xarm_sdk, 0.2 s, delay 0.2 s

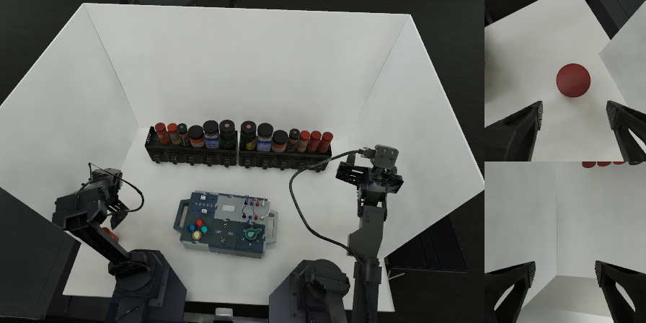R 273 -370 462, 92 -24 -31, 25 97 0, 66. L 168 461 135, -48 28 -83, 50 86 0, 66. Camera -161 -48 1096, 54 3 -84, 5 -100 0
right.set_servo_cartesian([273.3, -370.5, 462.0, -179.3, 71.9, 165.9])
right.set_gripper_position(839)
left.set_servo_cartesian([168.3, 460.6, 135.2, 179.8, -34.0, 150.0])
left.set_gripper_position(839)

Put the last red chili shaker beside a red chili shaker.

right.set_servo_cartesian([273.3, -370.4, 461.9, -179.7, 71.8, 165.5])
right.set_gripper_position(850)
left.set_servo_cartesian([165.6, 463.0, 133.4, 180.1, -34.9, 149.9])
left.set_gripper_position(850)
